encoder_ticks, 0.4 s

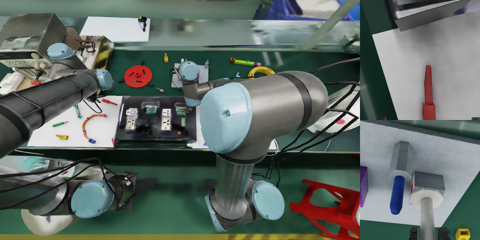R joints 105 -58 108 -184 -96 6, 678 -11 97, 69 9 -72, -13 99 0, 24. L joints 92 -77 115 -128 -90 -71, 504 453 74, 1 0 -100, -95 30 -1, 87. Camera 76 1 753, 38 0 -93, 1 -100 0
3248,1392,3279,-45,958,2112,24,3090,1172,3353,591,1026,1243,87

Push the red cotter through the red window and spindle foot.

3248,1392,3279,-45,958,2112,24,3093,1182,3355,585,1026,1229,87
